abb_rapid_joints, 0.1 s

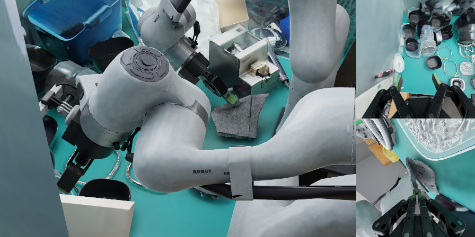R joints -3 19 -4 -139 6 98 -56, 213 -282 77, -84 19 -50, 30 -61 -73, 9. L joints 4 -62 7 -161 2 126 9, 352 335 387, 47 -1 -88, 0 -100 1, 88. Camera -78 935 1222, 25 -67 -70, -94 -35 0
T_ROB_R: MoveAbsJ [-3.0,18.9,-3.6,-139.4,5.6,98.4,-56.1], vmax, fine, tool0;
T_ROB_R: g_MoveTo 8.6;
T_ROB_L: MoveAbsJ [4.2,-61.6,6.8,-160.6,1.5,126.2,9.0], vmax, fine, tool0;
T_ROB_L: g_MoveTo 87.6;

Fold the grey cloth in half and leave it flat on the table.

T_ROB_R: MoveAbsJ [-3.1,19.2,-3.6,-139.0,5.0,97.7,-56.6], vmax, fine, tool0;
T_ROB_R: g_MoveTo 0.1;
